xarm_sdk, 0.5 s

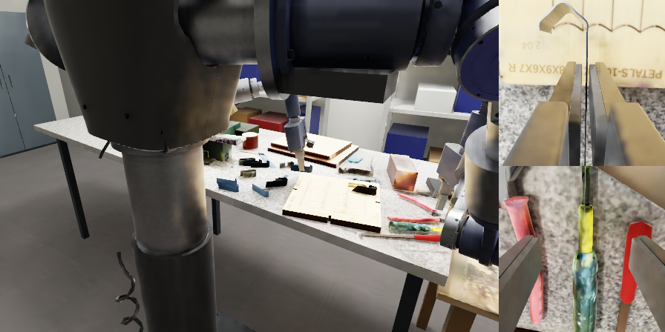R 490 -455 70, 0 7 -100, -89 -46 -3, 47. L 553 -5 69, 3 -22 -97, -97 -25 3, 4. Camera -393 -412 503, 76 51 -39, 56 -83 1
right.set_servo_cartesian([490.2, -454.8, 70.1, -178.5, 3.4, -62.6])
right.set_gripper_position(441)
left.set_servo_cartesian([552.5, -4.8, 68.7, 178.4, -12.8, -75.0])
left.set_gripper_position(35)

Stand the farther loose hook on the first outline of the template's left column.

right.set_servo_cartesian([490.0, -454.8, 69.9, -178.6, 3.5, -62.7])
right.set_gripper_position(434)
left.set_servo_cartesian([562.7, -65.0, 66.0, 179.6, -11.6, -76.0])
left.set_gripper_position(0)
